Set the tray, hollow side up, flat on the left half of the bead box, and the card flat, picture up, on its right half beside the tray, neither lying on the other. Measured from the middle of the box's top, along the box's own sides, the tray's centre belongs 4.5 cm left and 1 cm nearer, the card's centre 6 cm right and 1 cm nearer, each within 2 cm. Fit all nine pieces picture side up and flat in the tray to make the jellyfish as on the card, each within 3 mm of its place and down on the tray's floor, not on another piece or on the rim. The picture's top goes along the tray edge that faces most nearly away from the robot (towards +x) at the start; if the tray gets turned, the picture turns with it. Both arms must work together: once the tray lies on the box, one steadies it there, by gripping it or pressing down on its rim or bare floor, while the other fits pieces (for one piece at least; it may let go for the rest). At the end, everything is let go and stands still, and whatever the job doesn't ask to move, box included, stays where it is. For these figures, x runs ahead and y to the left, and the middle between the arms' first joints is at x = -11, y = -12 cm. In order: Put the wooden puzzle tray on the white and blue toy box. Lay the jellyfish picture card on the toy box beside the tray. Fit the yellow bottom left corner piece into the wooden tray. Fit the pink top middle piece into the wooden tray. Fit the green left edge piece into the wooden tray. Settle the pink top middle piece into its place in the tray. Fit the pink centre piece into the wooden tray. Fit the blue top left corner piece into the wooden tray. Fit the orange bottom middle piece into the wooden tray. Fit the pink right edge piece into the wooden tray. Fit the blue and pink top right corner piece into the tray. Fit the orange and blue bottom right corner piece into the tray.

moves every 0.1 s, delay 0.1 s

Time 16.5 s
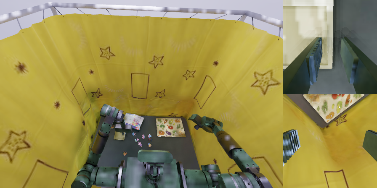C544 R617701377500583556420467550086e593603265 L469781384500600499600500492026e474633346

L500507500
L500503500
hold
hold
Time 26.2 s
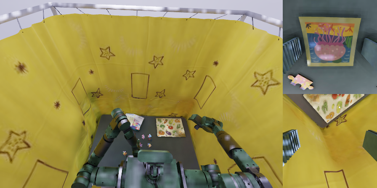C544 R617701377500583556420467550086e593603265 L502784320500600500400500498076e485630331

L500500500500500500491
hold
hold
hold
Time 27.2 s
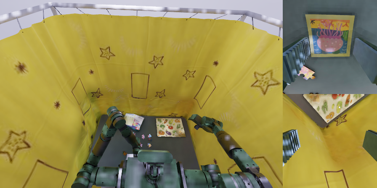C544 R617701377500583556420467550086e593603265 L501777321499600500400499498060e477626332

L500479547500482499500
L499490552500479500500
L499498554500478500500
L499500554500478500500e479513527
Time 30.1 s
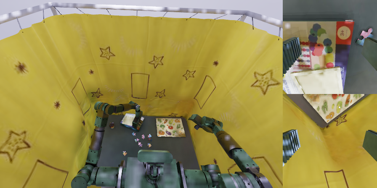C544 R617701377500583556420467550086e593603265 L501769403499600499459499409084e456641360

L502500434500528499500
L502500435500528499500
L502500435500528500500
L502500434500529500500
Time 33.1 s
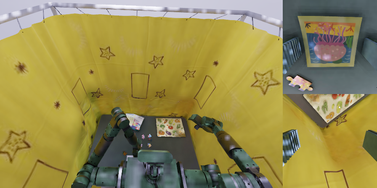C544 R617701377500583556420467550086e593603265 L501785320500600500400500498084e483631334

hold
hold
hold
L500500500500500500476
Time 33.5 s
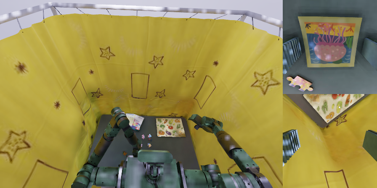C544 R617701377500583556420467550086e593603265 L501785320500600500400500499084e483631334

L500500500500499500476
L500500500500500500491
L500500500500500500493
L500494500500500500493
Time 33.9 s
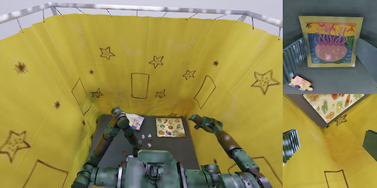C544 R617701377500583556420467550086e593603265 L501785320500600500400500499067e482631335

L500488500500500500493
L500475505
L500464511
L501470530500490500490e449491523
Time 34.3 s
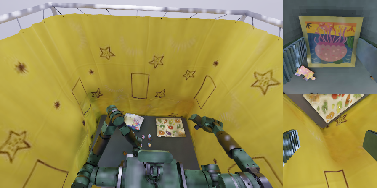C544 R617701377500583556420467550086e593603265 L501777321500600500400500499067e474627337

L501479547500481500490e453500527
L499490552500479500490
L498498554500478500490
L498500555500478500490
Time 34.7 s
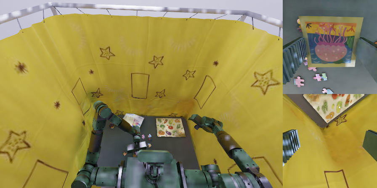C544 R617701377500583556420467550086e593603265 L502769341500600500404500473067e457626346

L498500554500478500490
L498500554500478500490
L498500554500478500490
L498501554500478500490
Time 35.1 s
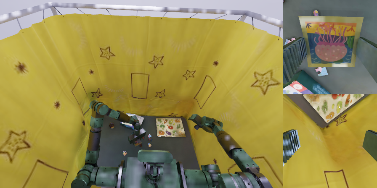C544 R617701377500583556420467550086e593603265 L501769365499600501418500443067e451631353

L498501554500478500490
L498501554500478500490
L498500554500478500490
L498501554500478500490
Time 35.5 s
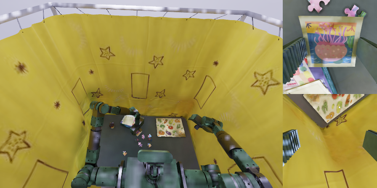C544 R617701377500583556420467550086e593603265 L501769387499600501439500421067e450637359

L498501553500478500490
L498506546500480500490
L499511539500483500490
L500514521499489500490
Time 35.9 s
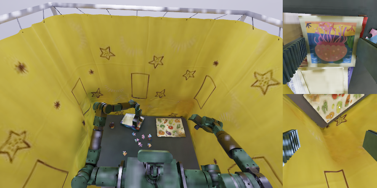C544 R617701377500583556420467550086e593603265 L500770412500600501471501404067e452646365

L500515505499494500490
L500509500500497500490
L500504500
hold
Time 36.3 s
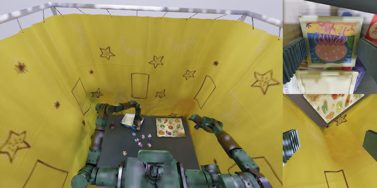C544 R617701377500583556420467550086e593603265 L500774415499600500479500402067e454651368

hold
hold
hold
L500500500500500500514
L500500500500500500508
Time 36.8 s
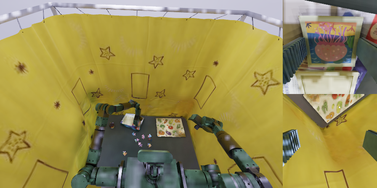C544 R617701377500583556420467550086e593603265 L500775416499600500479500402071e454651368

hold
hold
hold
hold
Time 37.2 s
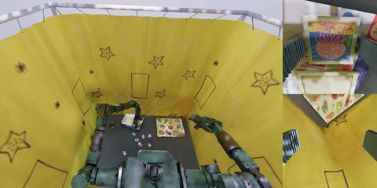C544 R617701377500583556420467550086e593603265 L500775416499600500479500402075e454651368

R494503502500498499460 L500493499500499500500
R487505503500495499460 L500485499500497500500
R472512506500489498460 L493483481500490500500
R459518509500485497473 L486484462500484500500
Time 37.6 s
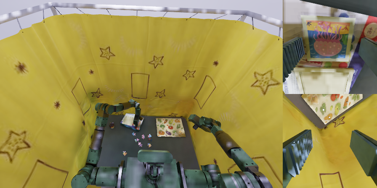C544 R613702378498582557416468544044e594603266 L500772413499600500484500401075e454648366

R448521511500481496487 L481490449500481500500
R442524512501479496495e510496530 L479496441501478500500
R440525513501478496500e509497536 L478499438501478500500
R440526513501478496500 L478498439501478500500
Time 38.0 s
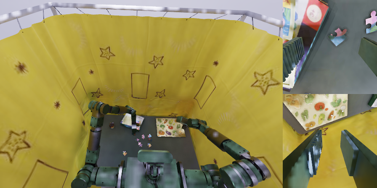C544 R593710383488582556406472522025e596601274 L493769393499600499511499401075e452634356

R440527512502478496500 L478498439500477500500
R440526512502478496500 L478499438500477500500
R440526512502478497500 L478500438501478500500
R441526512503478497500 L477500438501478500500e514480467
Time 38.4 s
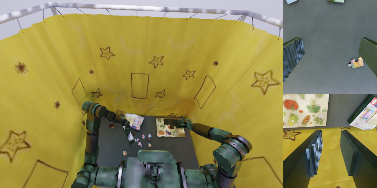C544 R564723389473582551404479484024e595603295 L481770361500600499549499413075e453621342

R440527512503478497500 L482511450500480500500e518494484
R440527512503478497500 L486522463500481501500
R441527511503478497500 L492522480500488501500
R441527511503478498500 L498518495500493500500
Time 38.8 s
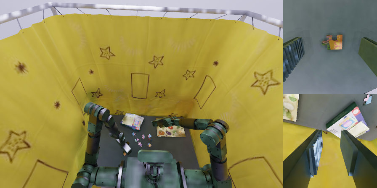C544 R538734395461581544414485451024e591610316 L474775342500600500572499431075e458620338

R441527512504478498500 L500512500500497500500
R441527511504478499500 L500507499
R440527511504479499500 L500503500
R441527511504479499500
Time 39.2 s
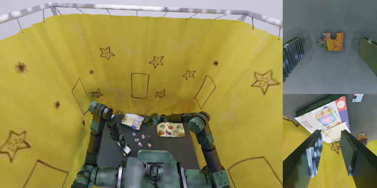C544 R512744402450579534435491424024e585623335 L474780341500600499575499434075e460624342

R441530510504478500500
R442532510503478500500
R454535507503481500500
R464537504503483501500e500557538
